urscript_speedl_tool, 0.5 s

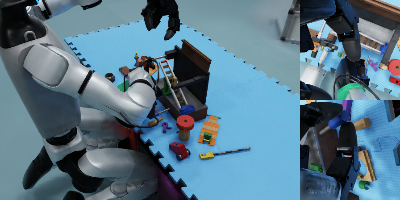R 3 604 688, 52 75 -42, -30 62 73, 12, tips 8 77 123, 4 98 117, -42 46 51. L 25 360 762, -21 56 -80, -76 -61 -22, 51, tips -8 -57 130, -9 -116 125, -46 -48 60. Camera 655, 0 62 79, 100 0 0

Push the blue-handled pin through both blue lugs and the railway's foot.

speedl(in_tool([0.001, -0.032, 0.013, 0.22, 0.04, 0.11]), a=5) # right
rq_move(255) # right
set_thumb([0.000, 0.000, 0.000]) # right
set_index([0.000, 0.000, 0.000]) # right
set_middle([0.000, 0.000, 0.000]) # right
speedl(in_tool([0.000, 0.000, 0.000, 0.00, 0.00, 0.00]), a=5) # left
rq_move(104) # left
set_thumb([0.000, 0.000, 0.000]) # left
set_index([0.000, 0.000, 0.000]) # left
set_middle([0.000, 0.000, 0.000]) # left
